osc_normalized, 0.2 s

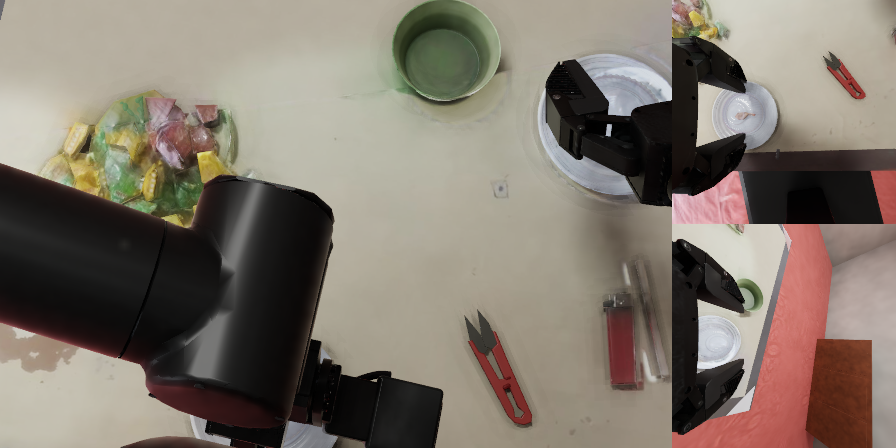R 477 -226 125, 81 12 -58, 14 -99 0, 82. L 219 60 11, 1 0 -100, -97 24 -1, 72. Camera 150 6 887, 24 -1 -97, -2 -100 0

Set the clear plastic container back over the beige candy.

[0.000, 0.000, 0.000, 0.000, 0.000, 0.000, -1.00, 0.000, -0.001, -0.002, 0.001, -0.006, -0.002, -1.00]
